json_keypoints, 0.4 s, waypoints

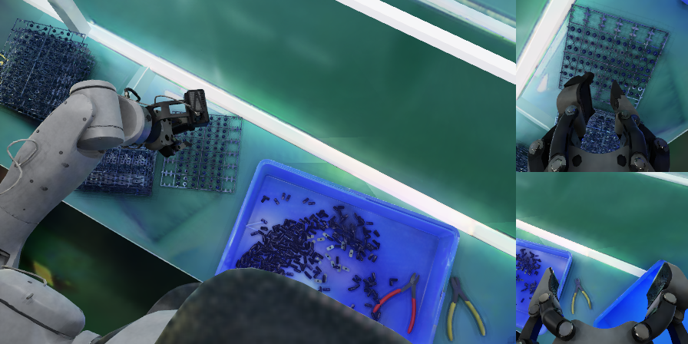R 461 -441 299, 75 33 -57, 39 -92 -2, 121. L 368 323 106, 35 -30 -89, -75 -66 -8, 19. Camera 181 38 977, 22 12 -97, 49 -87 0
{"right": {"points": [371.0, -480.9, 366.7, 433.9, -376.2, 300.1, 489.0, -505.5, 297.4]}, "left": {"points": [326.2, 359.5, 212.2, 353.8, 310.6, 104.4, 383.1, 336.2, 107.4]}}

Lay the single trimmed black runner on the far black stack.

{"left": {"points": [369.8, 330.3, 156.1, 365.4, 295.6, 39.8, 400.2, 311.4, 40.0]}}
